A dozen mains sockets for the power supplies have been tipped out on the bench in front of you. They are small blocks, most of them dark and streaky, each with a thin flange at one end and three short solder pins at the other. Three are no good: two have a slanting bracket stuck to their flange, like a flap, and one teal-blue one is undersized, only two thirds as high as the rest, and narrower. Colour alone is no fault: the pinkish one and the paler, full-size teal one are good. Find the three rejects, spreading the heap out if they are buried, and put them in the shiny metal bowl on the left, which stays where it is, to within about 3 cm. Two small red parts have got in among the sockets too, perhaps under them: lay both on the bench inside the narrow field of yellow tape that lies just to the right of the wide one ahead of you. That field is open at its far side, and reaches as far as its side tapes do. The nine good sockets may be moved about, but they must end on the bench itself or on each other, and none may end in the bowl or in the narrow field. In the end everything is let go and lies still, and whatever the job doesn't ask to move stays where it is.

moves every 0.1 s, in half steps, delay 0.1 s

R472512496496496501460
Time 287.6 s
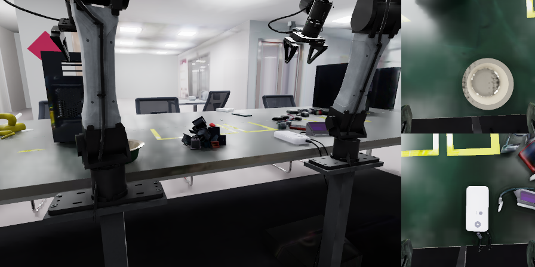C512 R592479477486587547595499530098 L421480421486589543595499533098

R443524494492490499460
R398544489484484498460
R374558489480484497475
R362566488478486496488
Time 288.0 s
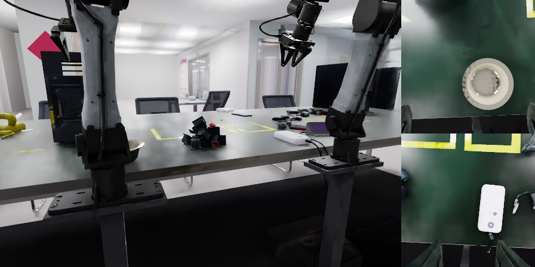C512 R576485475480590538590502543036 L421480421486589543595499533098

R360568488476488496500
R360570488476488496500
R359572489478488496500
R359568491483488500500
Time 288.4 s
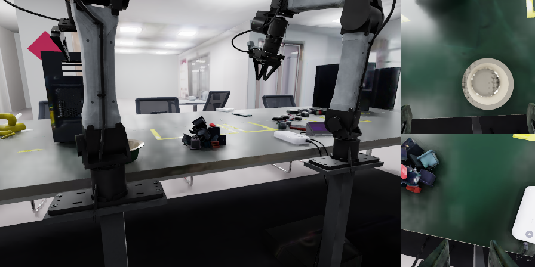C512 R551499472481596520584506554035 L421480421486589543595499533098

R355562490485490501500
R355560490486490503500
R355564490487490506500
R380552491489492507500
